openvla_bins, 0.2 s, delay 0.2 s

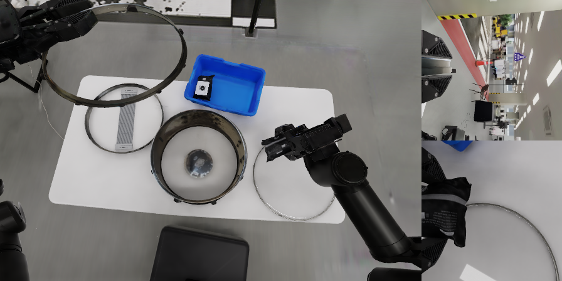R 262 12 748, -4 11 99, 40 91 -8, 73. L -235 -244 388, 90 -40 14, 43 88 -23, 24. Camera 861, 0 -28 -96

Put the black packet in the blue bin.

117 105 125 151 139 103 78 128 128 128 128 128 128 0
